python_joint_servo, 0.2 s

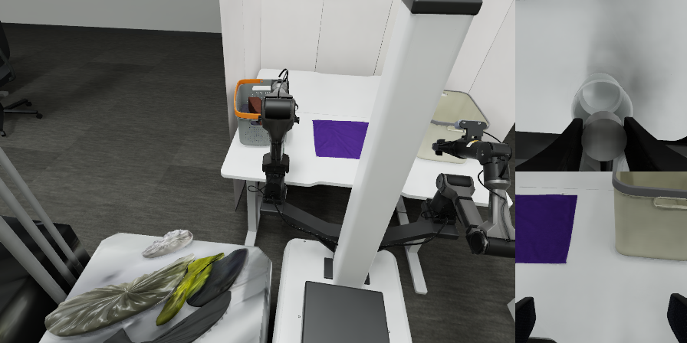R joints 0 -1 -29 2 66 -3, 102 -294 441, 84 7 -53, 8 -100 0, 100. L joints 6 65 -45 -1 64 0, 207 322 369, 17 1 -99, 7 -100 0, 29. Camera -863 230 1077, 75 13 -65, 16 -99 0
right.servo_j([0.003, -0.012, -0.505, 0.041, 1.147, -0.050])
right.gripper.move(0.100)
left.servo_j([0.106, 1.139, -0.777, -0.013, 1.115, 0.000])
left.gripper.move(0.029)

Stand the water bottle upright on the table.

left.servo_j([-0.066, 1.132, -0.719, -0.009, 1.020, -0.009])
left.gripper.move(0.000)
